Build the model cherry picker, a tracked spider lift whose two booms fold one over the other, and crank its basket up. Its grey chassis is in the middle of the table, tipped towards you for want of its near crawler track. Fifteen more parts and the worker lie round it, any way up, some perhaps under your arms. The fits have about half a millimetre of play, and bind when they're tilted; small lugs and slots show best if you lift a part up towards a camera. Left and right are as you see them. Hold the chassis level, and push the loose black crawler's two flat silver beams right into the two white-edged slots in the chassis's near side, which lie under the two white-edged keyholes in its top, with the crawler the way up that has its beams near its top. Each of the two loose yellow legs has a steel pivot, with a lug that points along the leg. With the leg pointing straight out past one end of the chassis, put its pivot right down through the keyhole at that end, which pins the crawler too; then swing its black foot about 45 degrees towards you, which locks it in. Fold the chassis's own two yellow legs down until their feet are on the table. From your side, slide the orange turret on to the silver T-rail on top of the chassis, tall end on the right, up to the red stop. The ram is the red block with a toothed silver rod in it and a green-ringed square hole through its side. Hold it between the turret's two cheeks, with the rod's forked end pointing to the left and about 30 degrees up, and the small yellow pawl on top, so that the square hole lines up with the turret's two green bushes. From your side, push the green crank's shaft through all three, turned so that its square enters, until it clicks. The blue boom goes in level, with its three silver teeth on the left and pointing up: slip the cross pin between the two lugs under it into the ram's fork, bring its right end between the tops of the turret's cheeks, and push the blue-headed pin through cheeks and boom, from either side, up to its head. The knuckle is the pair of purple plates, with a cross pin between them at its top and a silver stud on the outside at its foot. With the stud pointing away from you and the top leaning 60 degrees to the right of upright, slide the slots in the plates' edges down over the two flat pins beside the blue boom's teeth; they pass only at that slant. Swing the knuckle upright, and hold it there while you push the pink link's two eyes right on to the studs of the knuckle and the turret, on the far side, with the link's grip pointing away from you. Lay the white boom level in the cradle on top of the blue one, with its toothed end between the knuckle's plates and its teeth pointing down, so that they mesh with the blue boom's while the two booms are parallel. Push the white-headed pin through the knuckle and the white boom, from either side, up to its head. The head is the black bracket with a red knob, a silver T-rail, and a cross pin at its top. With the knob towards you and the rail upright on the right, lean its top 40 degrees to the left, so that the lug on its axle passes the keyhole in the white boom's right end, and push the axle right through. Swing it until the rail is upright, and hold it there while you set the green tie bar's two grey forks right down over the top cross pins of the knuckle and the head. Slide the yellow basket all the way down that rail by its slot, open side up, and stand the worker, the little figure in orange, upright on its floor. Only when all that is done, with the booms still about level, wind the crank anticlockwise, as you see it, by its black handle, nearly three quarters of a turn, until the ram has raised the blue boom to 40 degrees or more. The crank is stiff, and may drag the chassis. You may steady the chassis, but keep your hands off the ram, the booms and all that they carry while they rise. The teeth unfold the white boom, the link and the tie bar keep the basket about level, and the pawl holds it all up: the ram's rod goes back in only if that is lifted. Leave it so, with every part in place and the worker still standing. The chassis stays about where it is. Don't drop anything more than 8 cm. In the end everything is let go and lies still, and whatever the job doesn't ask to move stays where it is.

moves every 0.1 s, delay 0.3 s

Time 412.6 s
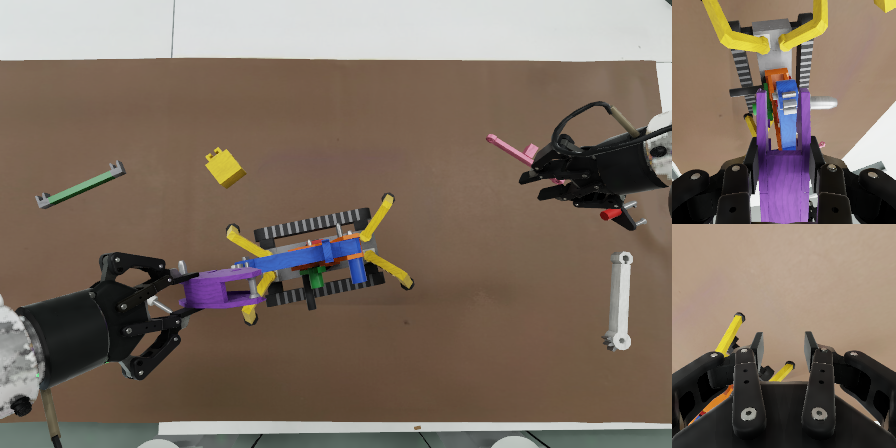C584 R582638283469595501579526444042e601551165 L456613243549584524480483597037e402551109

R533520537502501489500 L500523504501494502490
R527516532502501491500 L500520504501495501490
R528518533502501490500 L499514504501496501490
R529520534502500489500 L498509504500497500490
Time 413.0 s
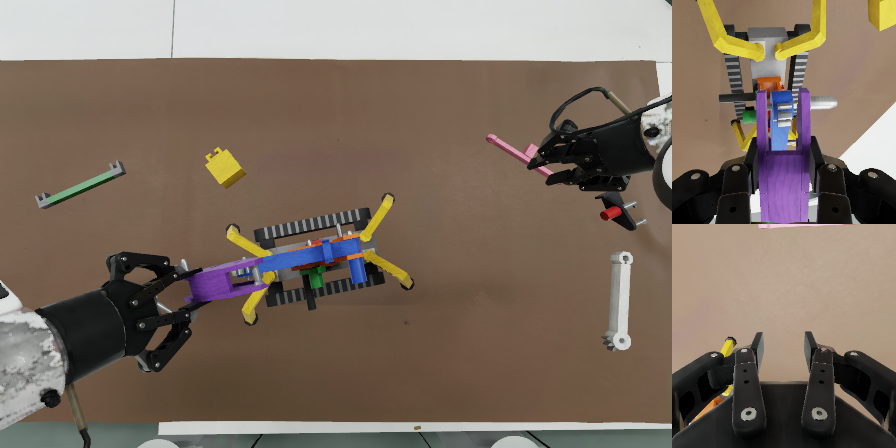C584 R589644291475597501579521443042e602555173 L456618244545585528475483595037e403551109

R532523537502500488500 L498505505500497499490
R526518531502500490500 L498505505500497499490
R526522532502499489500 L498505505500497499490
R526524532502498488500 L498505505500497499490
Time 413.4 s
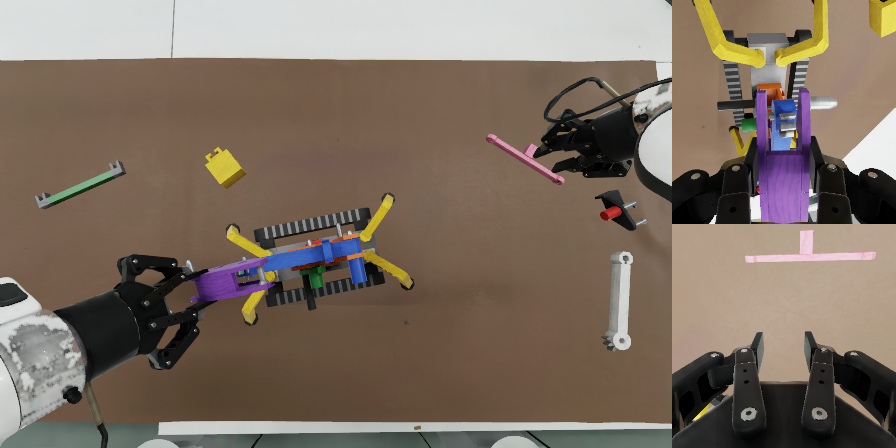C584 R596651297482598502580516442042e602559180 L456620244544585528474482595037e404551109

R527526532502498487500 L498504504
R522522529502498488500 L499504503
R517522524501498490500 L500502502
R512520520501498492500
